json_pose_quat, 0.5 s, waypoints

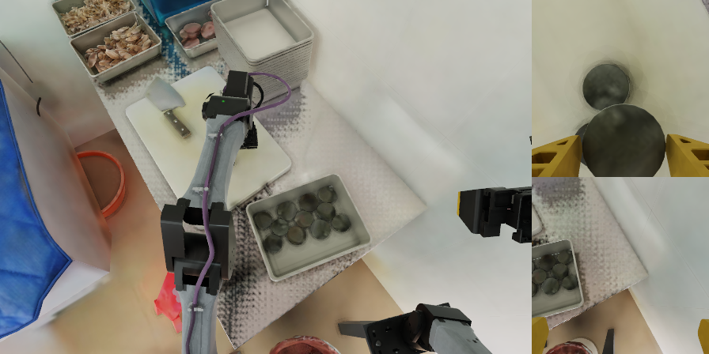R 176 -279 357, 63 -14 -76, -15 -99 5, 93. L 526 68 87, 37 3 -93, -11 -99 -7, 50. Camera 93 85 750, 43 -10 -90, -22 -97 0
{"right": {"position": [0.176, -0.279, 0.357], "rotation": [0.052, 0.936, -0.063, 0.342], "gripper": 0.093}, "left": {"position": [0.526, 0.068, 0.087], "rotation": [0.025, -0.980, 0.063, -0.187], "gripper": 0.050}}

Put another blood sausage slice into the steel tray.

{"right": {"rotation": [0.052, 0.937, -0.064, 0.341]}, "left": {"position": [0.377, -0.041, 0.144], "rotation": [-0.049, -0.982, 0.012, -0.182], "gripper": 0.045}}
